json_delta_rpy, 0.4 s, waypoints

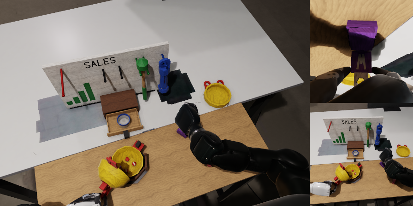R 501 -159 51, 33 -39 -86, 78 62 1, 33, tips -31 82 170, -32 137 177, -32 98 117, -52 101 114, -69 103 109. L 319 189 54, 61 -59 -54, -69 -72 1, 7, tips -7 95 171, -7 128 182, 6 98 122, 25 101 123, 44 103 122. Camera 141 72 862, 48 -13 -87, -25 -97 0

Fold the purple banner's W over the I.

{"right": {"position": {"x": -9.8, "y": 9.7, "z": 1.2}, "rotation": {"roll": -12.6, "pitch": -9.3, "yaw": -0.5}, "grip": 0.19}, "left": {"position": {"x": 0.1, "y": 0.1, "z": -0.1}, "rotation": {"roll": 0.1, "pitch": 0.0, "yaw": 0.1}, "grip": 0.00, "thumb": {"thumb_x": 0.0, "thumb_y": -0.1, "thumb_z": 0.0}, "index": {"index_x": 0.0, "index_y": -0.4, "index_z": -0.2}}}
